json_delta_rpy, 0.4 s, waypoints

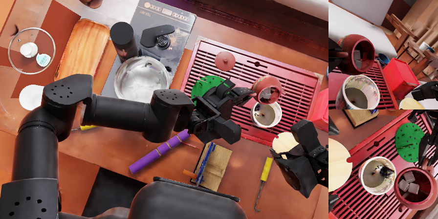R 302 -288 159, 35 35 -87, 71 -71 0, 85. L 420 -153 172, 56 -74 -36, -66 -14 -74, 8. Camera 156 37 1252, 15 3 -99, 21 -98 0

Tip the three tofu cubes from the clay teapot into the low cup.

{"right": {"position": {"x": 0.1, "y": -0.1, "z": 0.0}, "rotation": {"roll": 0.0, "pitch": -0.1, "yaw": -0.1}, "grip": 0.69}, "left": {"position": {"x": 5.8, "y": -7.0, "z": 7.0}, "rotation": {"roll": 10.8, "pitch": -12.6, "yaw": -8.3}, "grip": 0.00}}
